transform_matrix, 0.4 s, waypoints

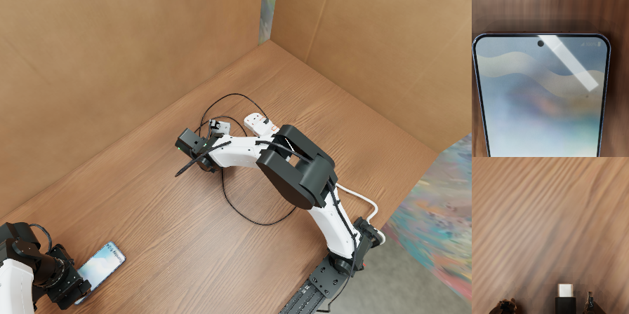R 483 -253 23, 37 -52 -77, -81 -58 0, 32. L 444 277 57, -2 7 -100, 100 7 -2, 92. Camera 147 0 773, 33 -32 -89, -69 -72 0
right matrix: 0.449 -0.811 0.374 0.483 -0.622 -0.584 -0.521 -0.253 0.641 0.001 -0.767 0.023; gripper: 0.032
left matrix: -0.069 0.997 -0.020 0.444 0.995 0.070 0.065 0.277 0.067 -0.016 -0.998 0.057; gripper: 0.092

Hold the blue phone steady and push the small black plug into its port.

right matrix: 0.461 -0.810 0.363 0.477 -0.619 -0.586 -0.522 -0.254 0.636 0.015 -0.772 0.009
left matrix: -0.077 0.997 -0.032 0.437 0.994 0.079 0.069 0.274 0.071 -0.027 -0.997 0.039
